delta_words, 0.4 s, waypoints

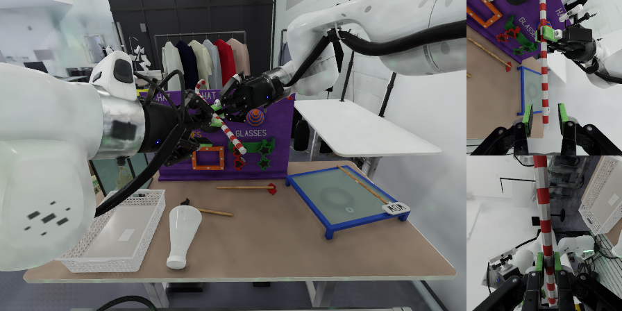R -60 165 541, -90 25 -36, 16 95 26, 12. L -52 160 387, 55 39 74, 51 -85 7, 36. Camera 558, -2 48 88, 100 4 0

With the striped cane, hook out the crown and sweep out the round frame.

R right 0 tipaway 0 close 12 L right 5 down 3 near 10 tipaway 1 ccw 2 open 1
